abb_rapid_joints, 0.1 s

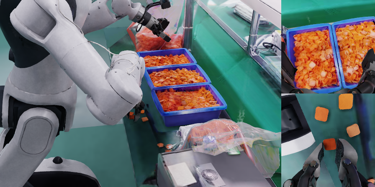R joints -33 -47 -2 -116 -41 7 63, 253 -56 30, 8 28 -96, 96 -29 -1, 21. L joints 89 -83 -94 -126 79 -6 -63, 460 262 214, 81 -7 -58, -11 -99 -3, 121. Camera 107 -1176 787, 14 85 -51, 99 -16 0
T_ROB_R: MoveAbsJ [-33.4,-47.2,-2.0,-116.2,-41.0,6.9,63.0], vmax, fine, tool0;
T_ROB_R: g_MoveTo 21.4;
T_ROB_L: MoveAbsJ [89.1,-83.4,-94.2,-126.2,79.1,-5.8,-63.1], vmax, fine, tool0;
T_ROB_L: g_MoveTo 120.6;

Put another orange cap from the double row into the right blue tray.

T_ROB_R: MoveAbsJ [-29.6,-45.5,1.6,-119.1,-36.4,5.1,66.0], vmax, fine, tool0;
T_ROB_R: g_MoveTo 0.0;
